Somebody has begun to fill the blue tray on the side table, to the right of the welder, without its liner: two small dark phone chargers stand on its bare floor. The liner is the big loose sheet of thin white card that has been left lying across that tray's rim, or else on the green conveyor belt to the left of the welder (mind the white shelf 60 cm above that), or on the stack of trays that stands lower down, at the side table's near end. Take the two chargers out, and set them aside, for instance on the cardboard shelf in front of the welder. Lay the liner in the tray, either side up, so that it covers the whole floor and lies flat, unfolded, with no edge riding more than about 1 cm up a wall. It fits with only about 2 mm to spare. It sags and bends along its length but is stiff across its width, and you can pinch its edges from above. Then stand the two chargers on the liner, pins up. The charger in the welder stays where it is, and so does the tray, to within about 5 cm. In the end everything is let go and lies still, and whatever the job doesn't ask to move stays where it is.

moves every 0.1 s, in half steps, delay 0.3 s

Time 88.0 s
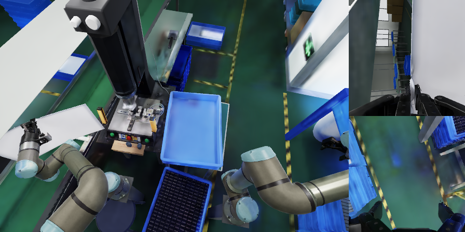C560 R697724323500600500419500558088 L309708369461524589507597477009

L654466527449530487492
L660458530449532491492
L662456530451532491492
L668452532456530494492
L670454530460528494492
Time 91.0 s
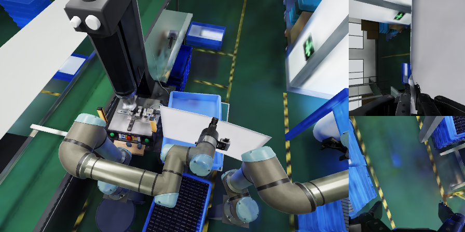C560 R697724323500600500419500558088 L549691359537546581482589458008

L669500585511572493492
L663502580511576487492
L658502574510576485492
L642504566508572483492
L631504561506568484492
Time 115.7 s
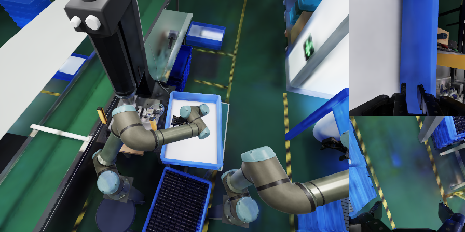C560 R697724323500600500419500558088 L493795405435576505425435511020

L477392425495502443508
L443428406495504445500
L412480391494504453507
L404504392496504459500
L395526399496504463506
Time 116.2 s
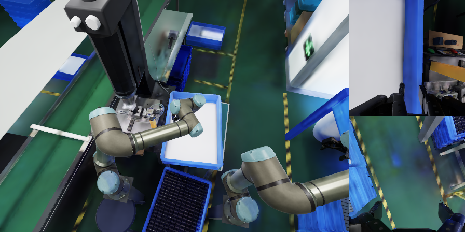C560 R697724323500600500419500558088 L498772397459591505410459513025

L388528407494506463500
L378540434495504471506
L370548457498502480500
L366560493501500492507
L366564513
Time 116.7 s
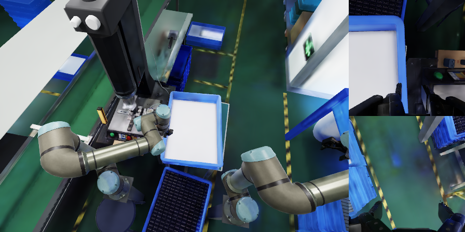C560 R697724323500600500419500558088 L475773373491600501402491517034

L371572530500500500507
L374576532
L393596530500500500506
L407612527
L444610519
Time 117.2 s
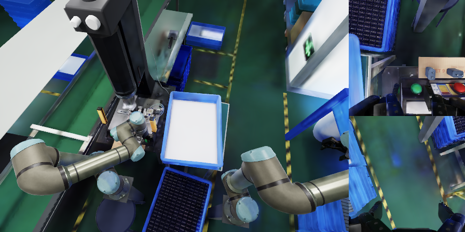C560 R697724323500600500419500558088 L442788371500600500402500519043

L471596513
L493554505
L496524504
hold
hold
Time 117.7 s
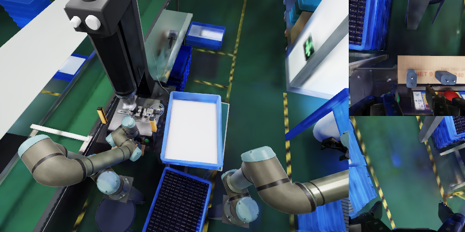C560 R697724323500600500419500558088 L428810375500600500402500519047

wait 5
L496524502
L492550501
L490582499
L494592497
L496586498
L496574498
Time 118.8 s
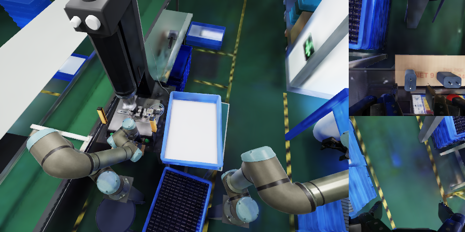C560 R697724323500600500419500558088 L427816376500600500402500519047

L498542498500500498460
L498520496500500500460
L498500496500500500460
L498500498498500500469
L498500498498502500476
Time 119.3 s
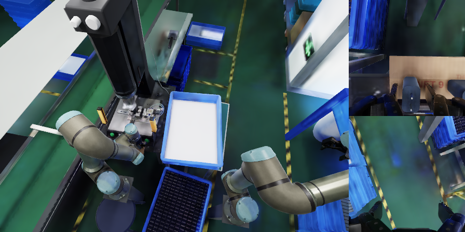C560 R697724323500600500419500558088 L426833376500600500402500519039

L500500498500500500476
L500502498500500500476
hold
hold
hold
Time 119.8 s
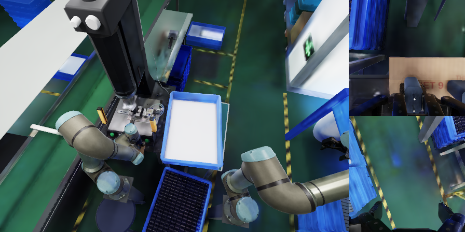C560 R697724323500600500419500558088 L426833376500600500402500519024

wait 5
L500462500
L500424500
L500372498502504500490
L501354494500506500490
L521344490500508500490
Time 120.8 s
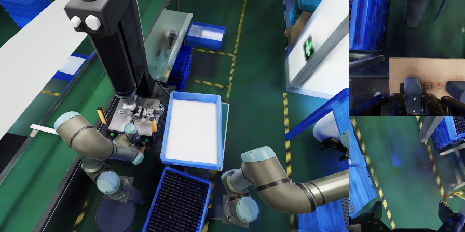C560 R697724323500600500419500558088 L426830376500600500402500519024

L542350486500508500490
L583374478502508500490
L607392472502508500490
L634418469500508500490
L638428467500506500490
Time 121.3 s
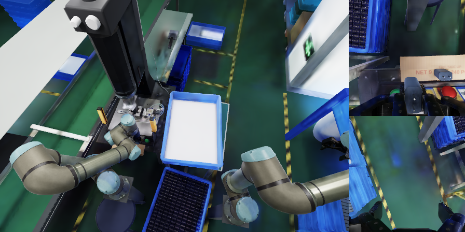C560 R697724323500600500419500558088 L429801374500600499403500523024

L646446466500506500490
L648456464500506500490
L652474464500508500490
L652484462500508500490
L654496463500508500490
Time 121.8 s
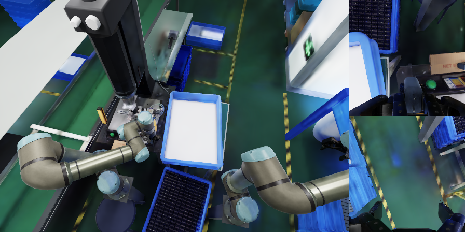C560 R697724323500600500419500558088 L461780367500600500404500529024

L654500463500506500490
L654506463500506500490
L655506461500508500490
L648524462500508500490
L642542464500508500490
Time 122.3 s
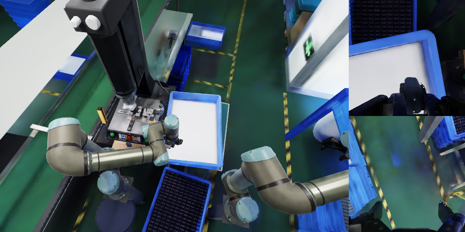C560 R697724323500600500419500558088 L496777359500600500406500534024

L591592477
L545628488
L504632498
L502612498
L498570498
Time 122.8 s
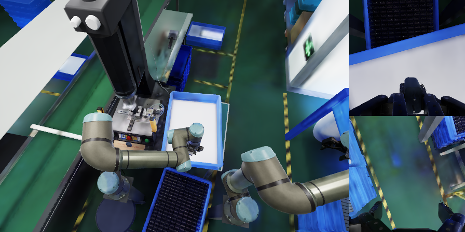C560 R697724323500600500419500558088 L525785351500600500408500539024

L498548498
L498520500
L498510500
hold
hold
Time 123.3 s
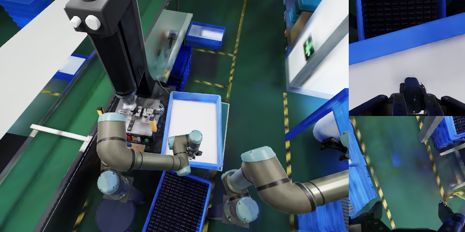C560 R697724323500600500419500558088 L526807351500600500408500539024

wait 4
L498502500500500502526
L498502500500500502526
L498500500500500502526
L498498498500500500518
L500462498500500500506
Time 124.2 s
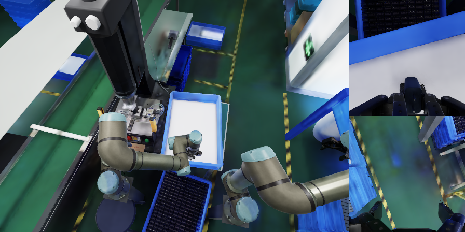C560 R697724323500600500419500558088 L526808351500600500408500539028

L500426500
L492382503500498498500
L479368506500496500500
L430396517500492500500
L387440527500492500500
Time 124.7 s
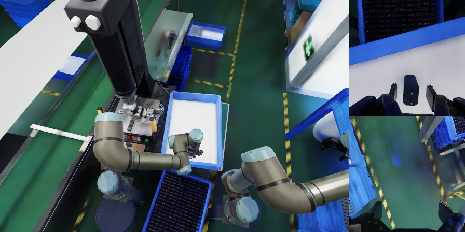C560 R697724323500600500419500558088 L526802351499600500408499539050

L352480536500492500500
L352490536500494500500
L350496536500494500505
L350496534500494500505
L350496534500494500506
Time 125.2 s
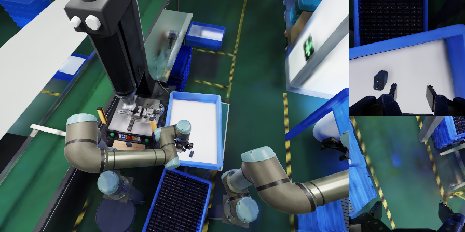C560 R697724323500600500419500558088 L505783356499600500406499534050

L350500534500494500500
L350506536500494500500
L352512534500494500500
L352522534498494500500
L352528532498494500500
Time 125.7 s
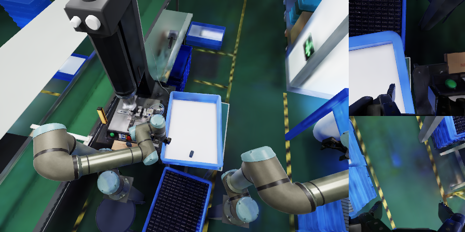C560 R697724323500600500419500558088 L471783364500600500405500530055

L352532532500494500505
L354532530500494500505
L354536530500492500506
L356542530500492500500
L373568528500492500500
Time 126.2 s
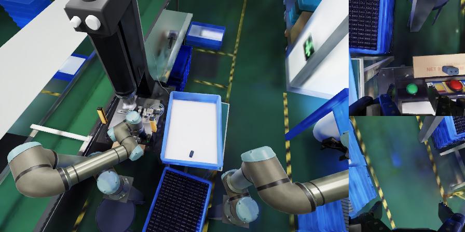C560 R697724323500600500419500558088 L437788372500600500403500525058

L389590527500494500500
L430600517
L463592510498496500500
L492556503
L496524500
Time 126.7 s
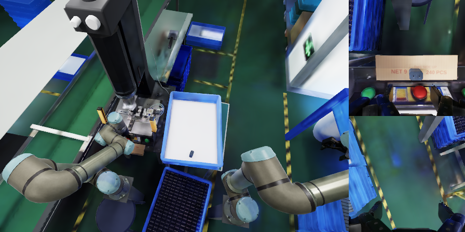C560 R697724323500600500419500558088 L410800378500600500402500520062

hold
hold
L498526498
L496552496502498500500
L496582496
L498590496
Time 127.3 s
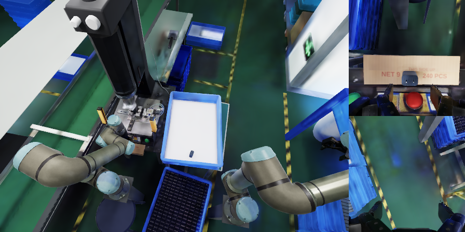C560 R697724323500600500419500558088 L405812380500600500402500518062

L500586498
L500574498
L498542500498500502460
L498518498498500502460
L500500500500500500460
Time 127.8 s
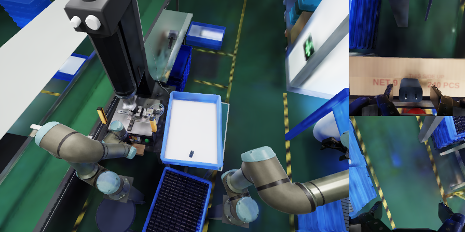C560 R697724323500600500419500558088 L405828379500600501402500517062

L502498502502500500460
L500500500500500500463
L500500500500500500463
L500500500500500500463
hold
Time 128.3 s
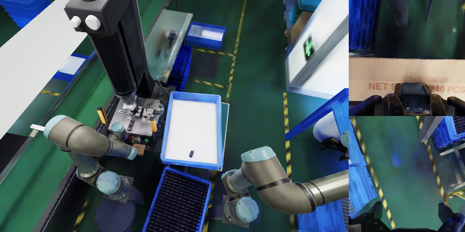C560 R697724323500600500419500558088 L405833379499600500402499517037

hold
hold
hold
hold
hold
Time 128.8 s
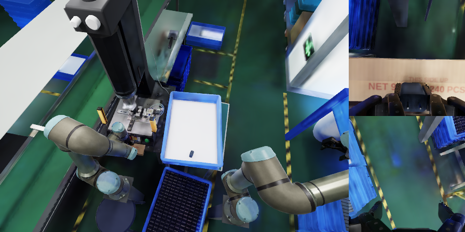C560 R697724323500600500419500558088 L405833379499600500402499517037

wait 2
L500462500
L500426500
L502374502502504498490
L500356498500506498490
L521346492502508498490
L541354488500506500490
L586382482502508500490
L615406479500508498490
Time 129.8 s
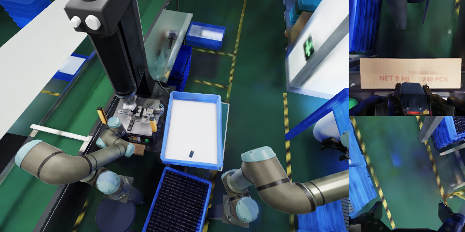C560 R697724323500600500419500558088 L405811378499600500402500520037

L641434473500510498490
L645442474500508498490
L649448472502508500490
L647450472502506500490
L648456470500508500490
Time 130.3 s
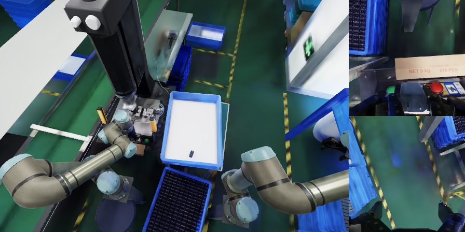C560 R697724323500600500419500558088 L427788373500600500404500526037

L650462468500508500490
L650472464500508500490
L653480460500506500490
L651492458500506500490
L653498457500508498490
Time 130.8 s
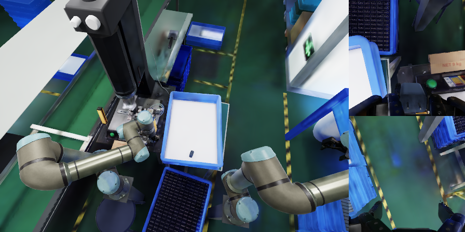C560 R697724323500600500419500558088 L461778366500600500405500532037

L645524456500508498490
L637546459500508498490
L587594472
L545624488
L506626499
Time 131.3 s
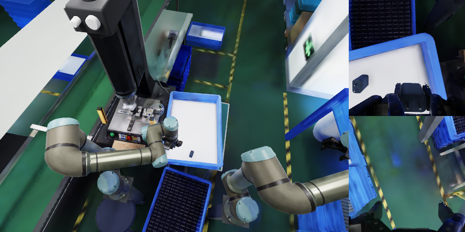C560 R697724323500600500419500558088 L495779356500600500407500538037

L502606498
L500568500
L500546500
L502518500
L500508500
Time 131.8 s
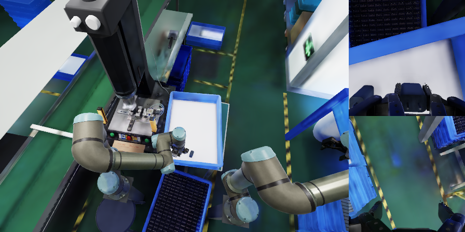C560 R697724323500600500419500558088 L503803354501600500408500539037

hold
hold
L500500500500500500527
L500498500500500500527
L500498500500500500527
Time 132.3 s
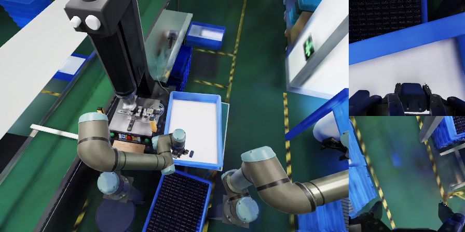C560 R697724323500600500419500558088 L503807354501600500408500539037

L500496500500500500520
L502458500500500500507
L502422500
L502374502
L500354502
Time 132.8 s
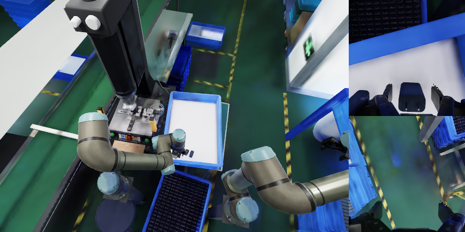C560 R697724323500600500419500558088 L503807354500600500408500539064

L471348507
L440360514
L399386522
L383402527
L367420529
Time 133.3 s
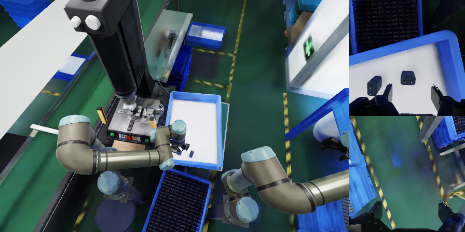C560 R697724323500600500419500558088 L502781354500600500408500539064

L363424529
L361428529
L361428529
L381438525
L402448521
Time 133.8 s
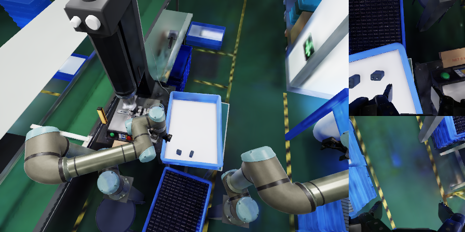C560 R697724323500600500419500558088 L473757360500600500408500539064

L447470511
L477486506
hold
hold
hold
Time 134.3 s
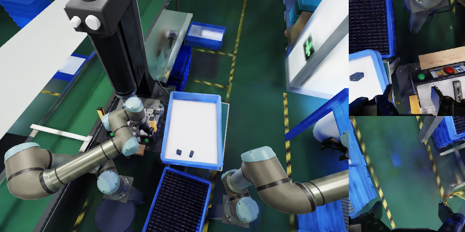C560 R697724323500600500419500558088 L451746365500600500408500539064

hold
hold
hold
hold
hold
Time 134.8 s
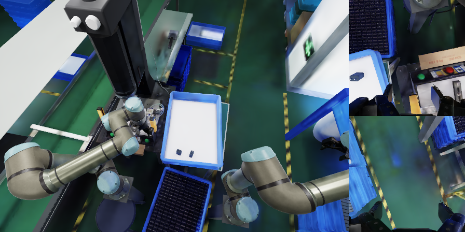C560 R697724323500600500419500558088 L451746365500600500408500539064

hold
hold
hold
hold
hold
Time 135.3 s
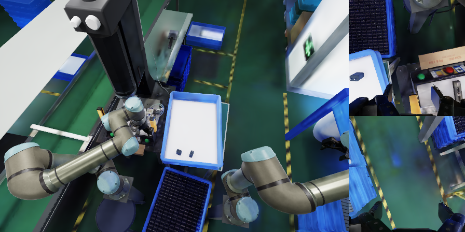C560 R697724323500600500419500558088 L451746365500600500408500539064

done
